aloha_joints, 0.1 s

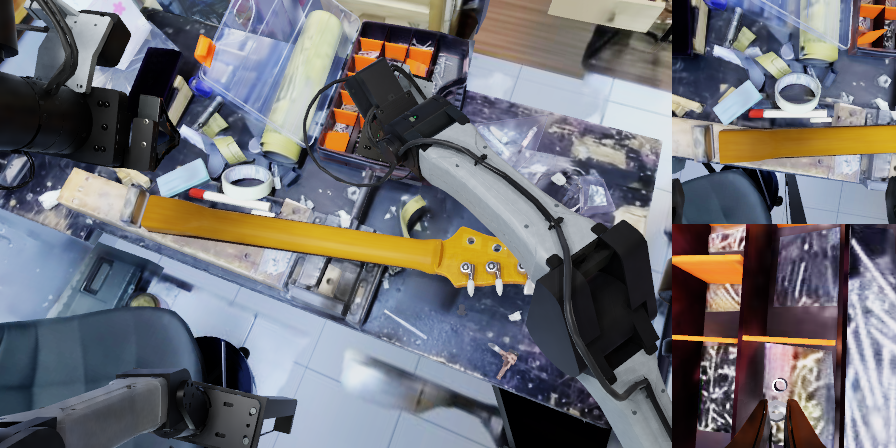R joints 45 152 137 -47 12 47, 460 100 44, 47 17 -86, -3 -98 -21, 10. L joints 12 78 98 -84 7 12, 278 350 314, 45 -2 -89, -2 -100 1, 98. Camera 70 40 721, 32 16 -93, 20 -97 -10
[0.214, 1.361, 1.706, -1.467, 0.115, 0.210, 1.00, 0.791, 2.647, 2.386, -0.828, 0.216, 0.814, 0.10]

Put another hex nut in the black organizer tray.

[0.214, 1.361, 1.706, -1.467, 0.115, 0.210, 1.00, 0.791, 2.647, 2.384, -0.826, 0.217, 0.813, 0.23]
